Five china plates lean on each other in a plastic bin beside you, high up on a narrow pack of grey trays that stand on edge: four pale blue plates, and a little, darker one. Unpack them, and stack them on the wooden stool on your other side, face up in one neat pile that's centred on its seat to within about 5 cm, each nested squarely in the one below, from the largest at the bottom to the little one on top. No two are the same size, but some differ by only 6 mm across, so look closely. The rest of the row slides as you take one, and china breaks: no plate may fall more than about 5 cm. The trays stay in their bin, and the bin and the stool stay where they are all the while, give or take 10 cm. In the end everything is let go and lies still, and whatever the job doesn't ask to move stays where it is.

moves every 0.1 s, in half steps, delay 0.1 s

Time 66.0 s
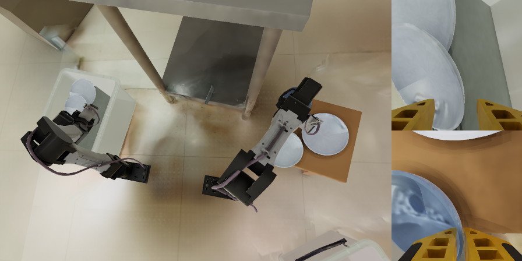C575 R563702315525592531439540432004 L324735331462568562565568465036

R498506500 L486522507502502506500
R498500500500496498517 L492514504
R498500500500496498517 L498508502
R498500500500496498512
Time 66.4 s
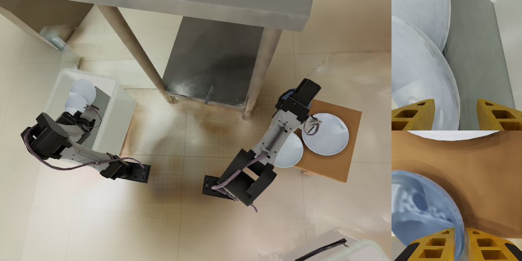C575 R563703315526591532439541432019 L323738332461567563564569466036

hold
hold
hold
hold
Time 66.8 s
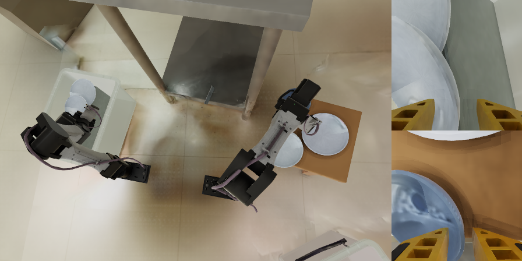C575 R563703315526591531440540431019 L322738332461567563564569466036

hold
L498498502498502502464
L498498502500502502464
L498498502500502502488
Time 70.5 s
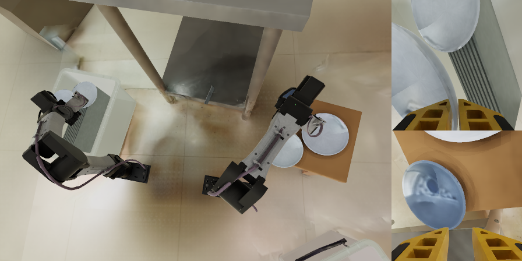C575 R560691312526591532440541431019 L325711328458583537561556445003

hold
hold
R474498499496490500500 L528496501498510500498
R446494499494482498500 L556490499494522500498
R426488500496474494506 L576486498492530502498
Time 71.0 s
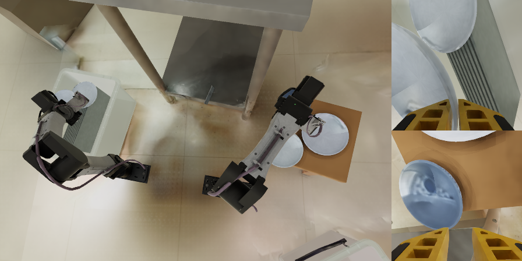C575 R557691312524592530442539429019 L328709329459583538559556442003

R416486496496470492506 L582492492490534502498
R413500486492470494506 L585508486486534501498
R413510484490468496500 L589516482486536499498
R415514482490468496505 L587516482486536499498
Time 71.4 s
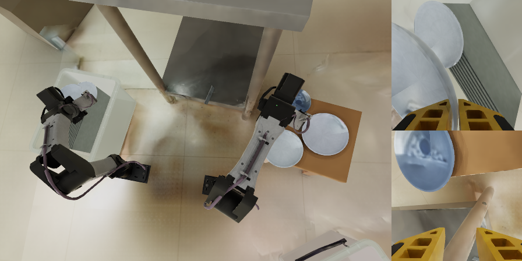C575 R543687313523591535455541421028 L341704329464583543545555430003

R415512482492468496500 L587514482488536499498
R417510482494468496505 L585514482488536499498
R417510480494468496500 L587516482488536499498
R417512480496466498505 L587518480490536496498
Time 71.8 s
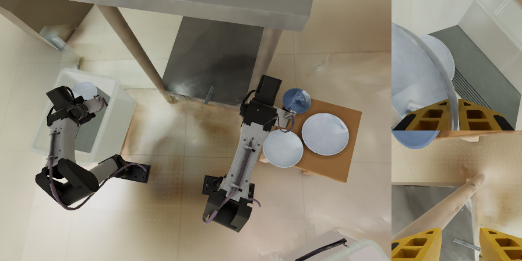C575 R529685312518591538470542414034 L355701328472584546529553421003

R417514478496466498500 L585520480490538496498
R417514476496466498500 L585520476490538496498
R417514476496464500500 L589520478490540494498
R419514474498464500500 L589520476492540494498
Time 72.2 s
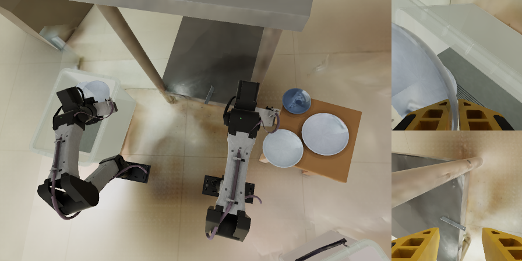C575 R517683310513590542484544411037 L367700326479585549514552416003

R419514474498464500500 L589520474492540494498
R417514472498464502500 L589522470490542492498
R419514472498464502500 L587522470490542492498
R418516468498462504500 L587522468490542492498
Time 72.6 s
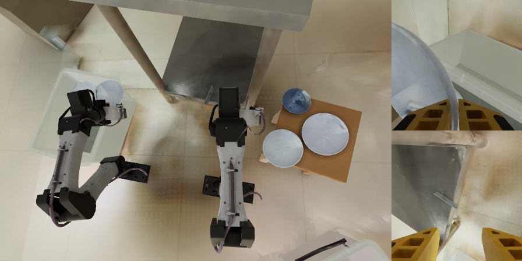C575 R502681308503588547504547412037 L382698323491585551492551414003

R418516468500462504500 L586520466492542492498
R416514466500462506500 L586520464492542492498
R416514466500462506500 L584520462492542492498
R416514466500462506500 L582522458490544492498
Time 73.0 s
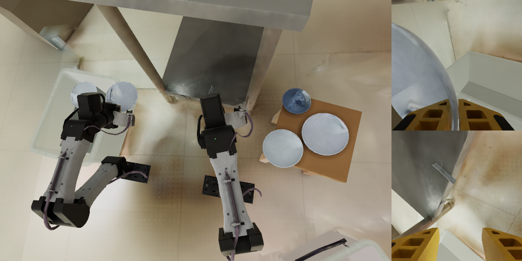C575 R489679304492586550521551416037 L396696319504585553473552419003

R416516464498462508500 L582522456490544492498
R416516466500462508500 L582520456490544492498
R418514466500462508500 L580518454490544492498
R418516464500464508500 L578516452490544494498
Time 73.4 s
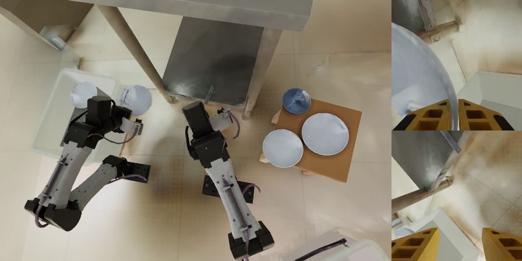C575 R475678299479584550537554425037 L409695314518585549455552427003

R418516464500464508500 L578512452490544492498
R445520473496476506500 L555512467492530494498
R455526478496480504500 L549508470492526494498
R457528482496482504500 L547506472494526494498
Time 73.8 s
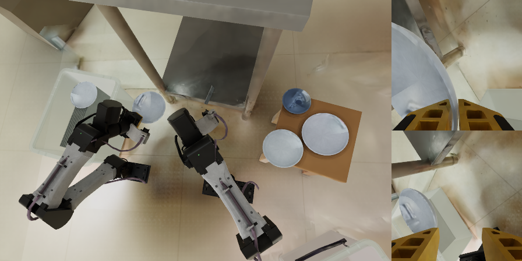C575 R465677296469581549545558433037 L418695308529585544442552437003

R455532480494482502500 L551504472494526494498
R469532483494488500500 L537504480494518494498
R475538489492490500500 L533502482494516494498
R480542495492492498500 L531502485494516494498
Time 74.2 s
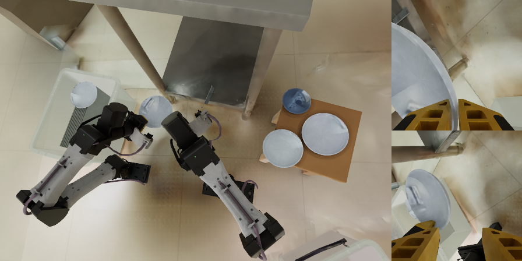C575 R460677295464580549548561437037 L424695305534585540436552443003

R480544495492492498500 L533500484494516494498
R480542493492492498500 L529502487494514494498
R482540491492492498500 L529502489494514494498
R482540491492492498500 L527502489494514496498
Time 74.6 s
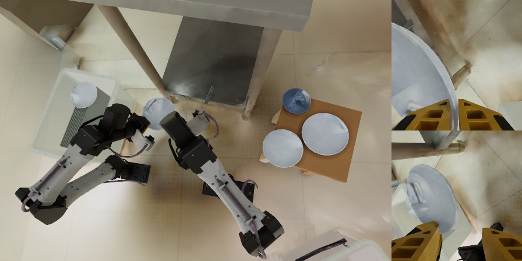C575 R458679296463579549549561438037 L427694303537585538434553447003

R484542491492494498500 L529502489494514496498
R484540491490494496500 L527502489496512496498
R488536491490494496500 L522504491494508496498
R492532492492496498500 L516506495494506496498
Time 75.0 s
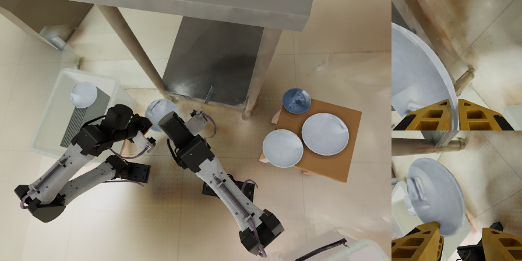C575 R456681296463580547551560438037 L429693302539585536431553451003

R494528492494496498500 L512506497494504496498
R494528490494496498500 L512506497494504496498
R496528490492496498500 L512506497494504496498
R496528490492496498500 L512506497494504496498
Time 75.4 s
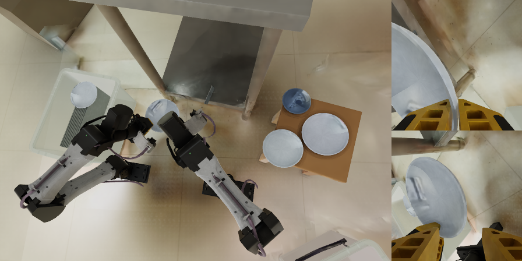C575 R456682296463580547551560438037 L430693302540585535431553451003

R496522490494496498500 L508506498496502496498
R496516494 L504502498
R496508496 L502504498
R498504498 L500504498
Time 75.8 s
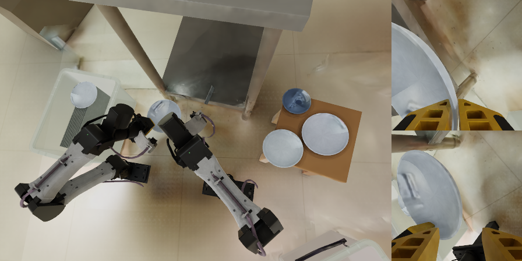C575 R456684295463581545552558437037 L431694301542584533431554451003

L498504498
L498504500
L498504500
L498504498
L498504498
L498504500
L498504500
R492512508 L498504498
R487524515 L498504498
R487528515 L498504500
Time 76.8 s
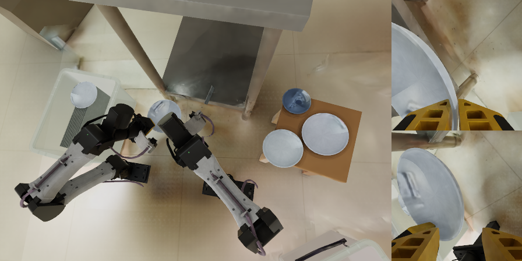C575 R454686297462581545552559438037 L431693301542584533431554451003

R490526510 L498504500
R490520510 L498504500
R492518508
R494516506
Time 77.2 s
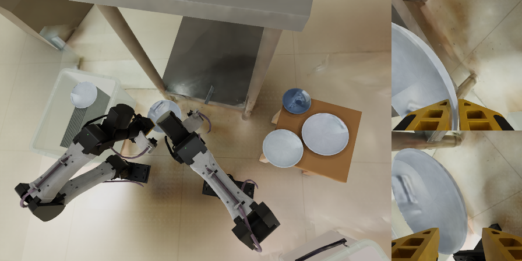C575 R452690299462581545552558438037 L431694301542585533431553451003

R494514504
R494514506
R494516506
R496512504
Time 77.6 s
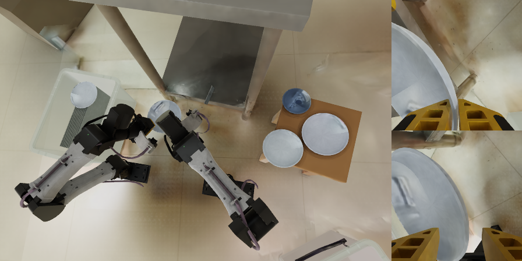C575 R451692300462581545552559438037 L431694301542585533431553451003

R498508502
hold
hold
hold
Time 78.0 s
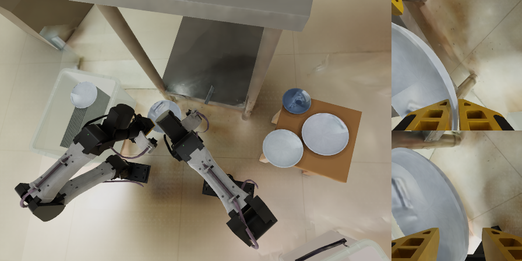C575 R451693300462581544552558438037 L431694301542585533431553451003

R502500500498500500463
R502500500498500500463
R500500500500500500487
R498492504
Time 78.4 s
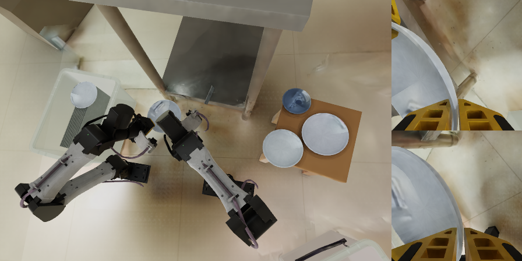C575 R451694299463582543554557438004 L431694302542584534431553451003

R500492504
R498492504
R498494504
R498494504
R500494504
R500494504
R498494502
R498494502
R498494502
R498494502
R498494502
R498494502
R498494502
R498494502
R498494502
R498494502 L500498498498500500534
R498494502 L500500498498500500534
L500500500500502502520
R504500498502494494497
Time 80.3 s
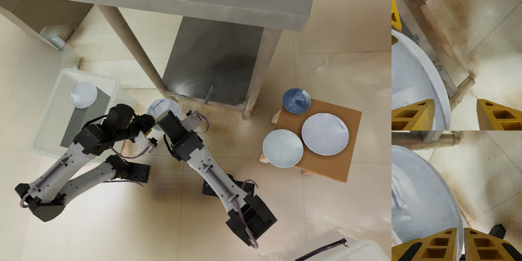C575 R450693300462581544548558435004 L431694301542584533433553449036

R504500498504492494497
R504500498504492494497
R502498498504492496497
R502498500502494496497 L500496502
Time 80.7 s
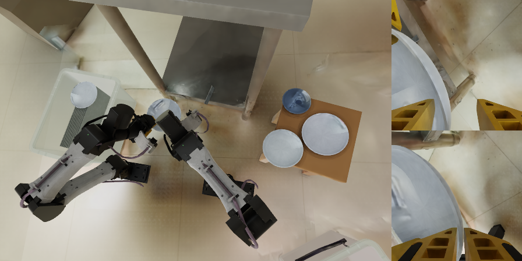C575 R450693300462582544551558436004 L431694301542585533432553449036

L500496502
L500496504
L482474497502498500500
L465450490502494500500
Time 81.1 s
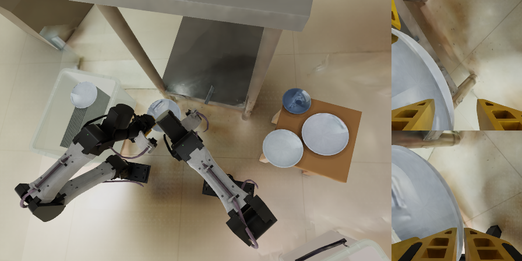C575 R451693300462582544553558438004 L430694300541586532431552450036

L474454493504496498500
R522484503498512504497 L470456507508490496500
R544468506498522508497 L459470512504482500500
R562456509501530512497 L445478523504474502500
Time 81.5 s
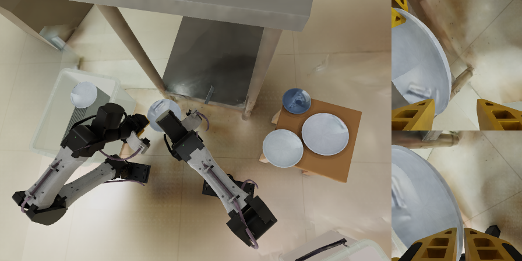C575 R454692299464582544551557435004 L424687300538586535433552446036

R568452509501534514497 L441482533506468502500
R572462505497534512497 L438496539506464506500
R572472501494534508497 L436504541504464508500
R572480499494534506497 L432512543502462508500
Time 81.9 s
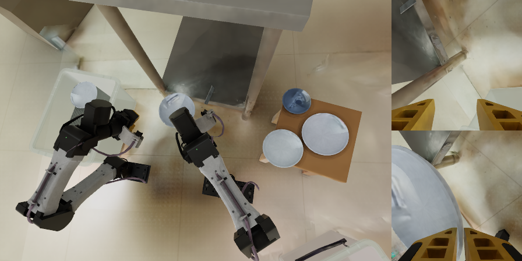C575 R467685300469581550536559428004 L414685306529585544444553436036

R574484495494534504497 L432516543500462508500
R578488492494534502497 L434524543498464508500
R578490490494534500497 L434532539496464508500
R578494488494534498497 L432538535494466508500
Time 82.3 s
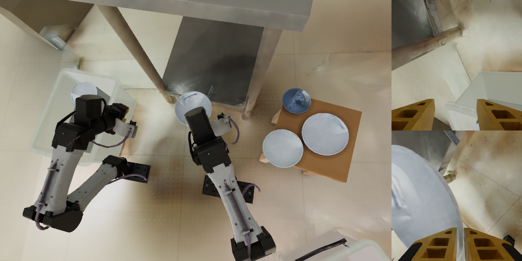C575 R480682298479583552523556420004 L404685314517585551457553426036

R577498486492534496497 L431546531490466508500
R577500484490534494497 L431550529490466508500
R579502482490534492497 L431550525490466506500
R581502482489534488497 L429552521490466504500
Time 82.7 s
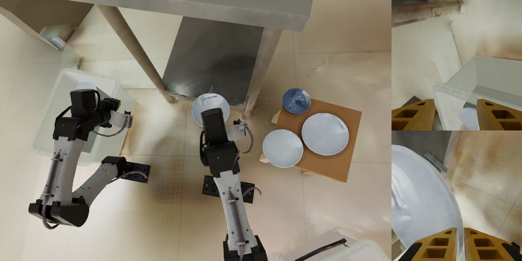C575 R493682295491586550508551414004 L393690321505586550470549418036

R583502482489534486497 L429550519490466504500
R587502484489534484497 L429550517490466502500
R589504486489534484497 L429552515490464502500
R590504488487534485497 L429552513492464500500
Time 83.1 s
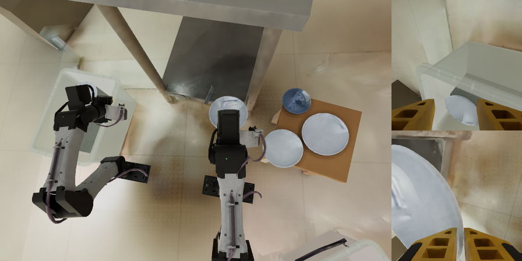C575 R505681292503588547495547412004 L383694326496587549482548414036

R590504490485534485497 L430552511492464498500
R590506498485534487497 L428552507492464496500
R592506502487534489497 L430552507492462496500
R590506508490532490497 L430552505494462496500
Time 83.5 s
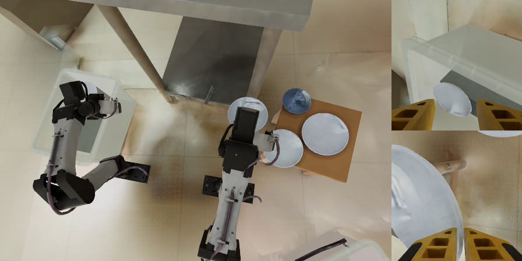C575 R520681291518590539478542412004 L370699331487588547499547412036

R589504514494530492497 L430550503496462494500
R587500522498528492497 L430550501498462494500
R585502526500526494497 L432550501498464494500
R584504532502524496497 L434552501498464492500
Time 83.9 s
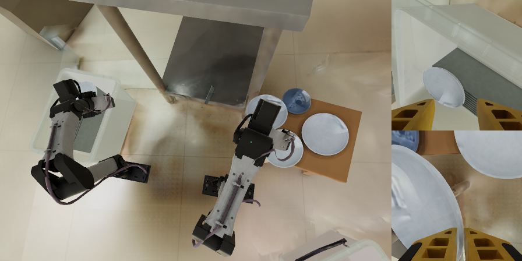C575 R534680294526589536465544417004 L358704335480587545514548414036

R582506534504524498497 L434554501498464492500
R578508538506520500497 L434552503500464492500
R574508541508520500497 L434548503502464492500
R568510545512516501497 L432546505504464492500
